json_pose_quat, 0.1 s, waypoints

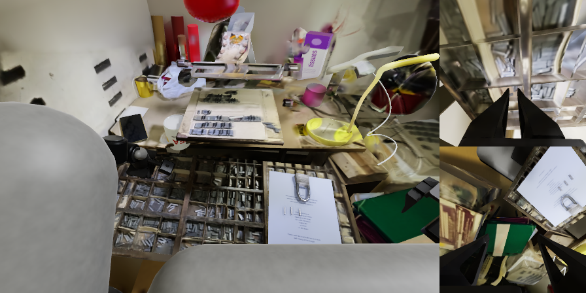R 220 -364 122, 0 -1 -100, 87 49 0, 89. L 494 321 -75, 14 2 -99, -97 22 -13, 15. Base. Camera 64 61 522, 69 0 -72, 0 -100 0
{"right": {"position": [0.220, -0.364, 0.122], "rotation": [0.003, 0.504, 0.864, -0.001], "gripper": 0.089}, "left": {"position": [0.494, 0.321, -0.075], "rotation": [0.061, -0.622, 0.780, -0.035], "gripper": 0.015}, "base": [0.000, 0.000, 0.000]}

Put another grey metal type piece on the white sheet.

{"right": {"rotation": [0.001, 0.503, 0.864, -0.003]}, "left": {"position": [0.494, 0.320, -0.077], "rotation": [0.057, -0.624, 0.778, -0.034]}, "base": [0.000, 0.000, -0.001]}
